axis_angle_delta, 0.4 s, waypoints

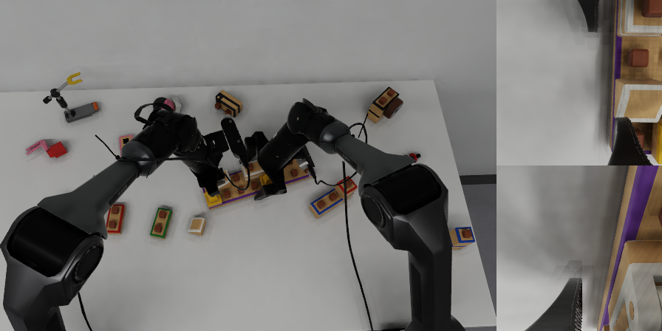R 367 -34 21, -14 48 -87, -96 -28 0, 90. L 358 45 78, 7 -26 -96, -96 -27 1, 36. Camera 5 1 853, 43 -3 -90, -6 -100 1

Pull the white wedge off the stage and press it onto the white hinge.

right position: -0.1 0.0 0.0; rotation: -0.03 1.00 0.07 0.6; gripper: 5.1
left position: 0.0 0.0 -0.2; rotation: 0.83 0.52 -0.18 0.3; gripper: 3.5
